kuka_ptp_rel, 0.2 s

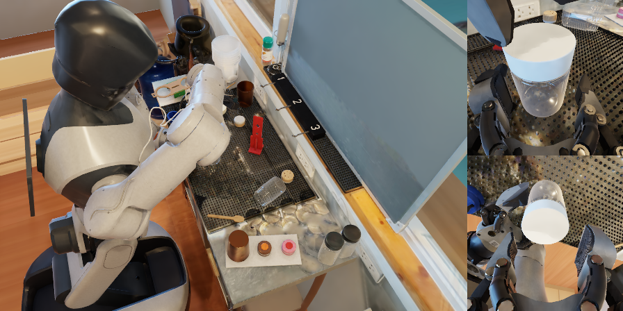R joints 50 -92 -30 -91 67 44 59, 329 52 131, 1 0 -100, 42 -91 0, 74. L joints 50 -29 3 -134 44 45 19, 318 55 58, 82 -57 -9, -57 -82 0, 75. Camera 106 -749 1082, 22 58 -78, 93 -36 0

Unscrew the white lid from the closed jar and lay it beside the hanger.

R: PTP_REL {A1 -0.45, A2 0.04, A3 -0.26, A4 -0.37, A5 -0.06, A6 0.06, A7 -0.69}
R: GRIP(74.8)
L: PTP_REL {A1 1.67, A2 -0.66, A3 -2.28, A4 0.40, A5 0.94, A6 -0.58, A7 -1.38}
L: GRIP(76.6)
